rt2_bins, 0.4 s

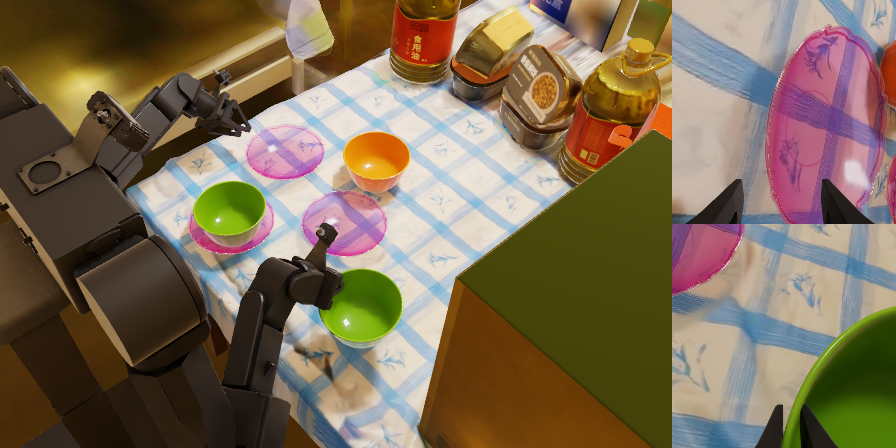R 355 -138 117, 69 -1 -72, 22 -95 23, 8. L 478 358 70, 56 -49 -67, 25 -67 69, 40. Camera -105 -686 1169, 40 49 -77, 77 -63 1

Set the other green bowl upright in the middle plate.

0 158 187 138 129 126 160 255 128 128 128 128 128 128 155
